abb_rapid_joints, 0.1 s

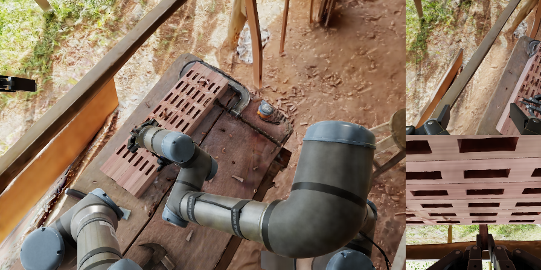R joints -17 -121 -108 3 79 -169, 387 245 117, 38 60 -71, -84 54 0, 14. L joints -44 -54 -111 -86 71 41, 371 467 413, 45 -1 -89, 2 -100 2, 88. Camera 41 0 1004, 37 1 -93, 7 -100 2
T_ROB_R: MoveAbsJ [-16.6,-121.0,-108.2,3.3,78.7,-169.3], vmax, fine, tool0;
T_ROB_R: g_MoveTo 13.7;
T_ROB_L: MoveAbsJ [-43.7,-53.9,-110.8,-86.4,70.7,41.4], vmax, fine, tool0;
T_ROB_L: g_MoveTo 87.6;

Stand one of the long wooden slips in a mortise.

T_ROB_R: MoveAbsJ [-16.4,-121.4,-108.1,3.5,78.6,-169.2], vmax, fine, tool0;
T_ROB_R: g_MoveTo 0.5;
